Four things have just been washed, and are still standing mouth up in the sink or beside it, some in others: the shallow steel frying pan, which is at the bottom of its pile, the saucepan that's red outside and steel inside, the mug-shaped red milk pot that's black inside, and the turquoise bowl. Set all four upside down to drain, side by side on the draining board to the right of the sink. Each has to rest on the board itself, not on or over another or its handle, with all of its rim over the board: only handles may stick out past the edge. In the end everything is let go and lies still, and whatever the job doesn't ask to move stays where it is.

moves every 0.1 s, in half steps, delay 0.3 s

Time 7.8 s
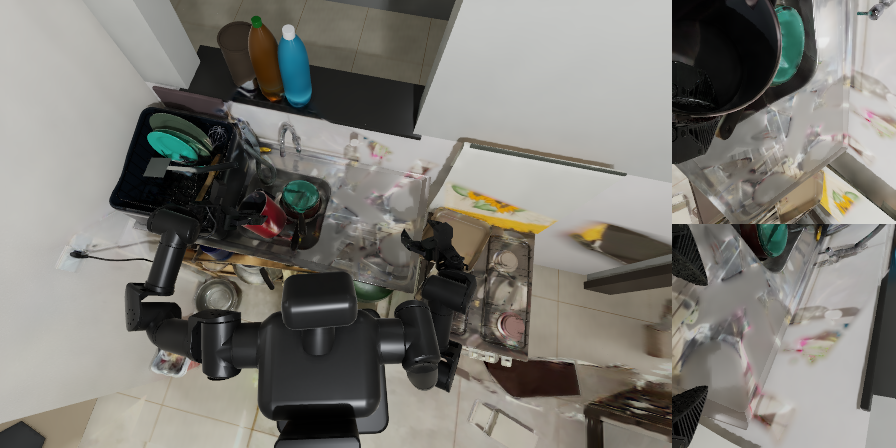C572 R567777347469557576593502537082e570768228 L436785354576562522559451436007e372741265

R516486510497478508485 L546440497488500475494e512502525
R518486510497480508494 L550444497488500475494e511502523
R513486508497478510500 L548452495487498478494
R514486510497478510500 L552454497484498474494
R516486510497478508500 L556450498486498470494e525520519
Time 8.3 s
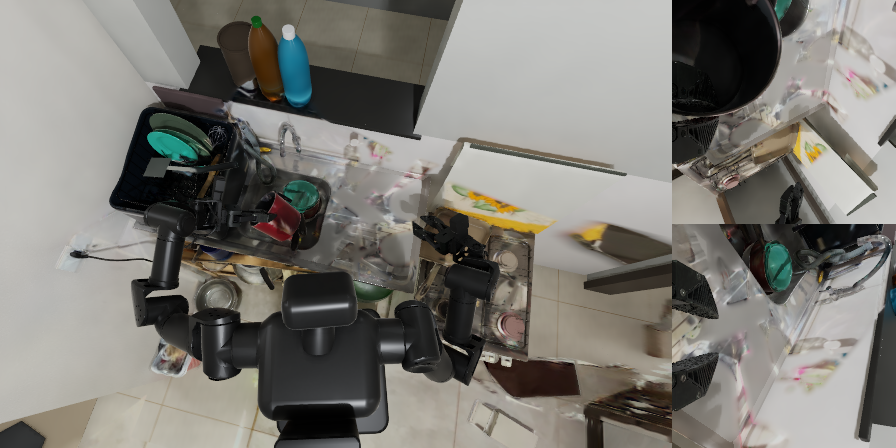C572 R570774348448556565582512556034e583763234 L448771350588544514544430444007e376744269

R513484508497478508500 L557454500486498470494e520514511
R511486508495478511500 L556464498484498470494
R509486509495478511500 L560466497481498468494
R510484511497480510500 L560466497481500466494
R510484511497478510500 L559472500481498466494e512512496
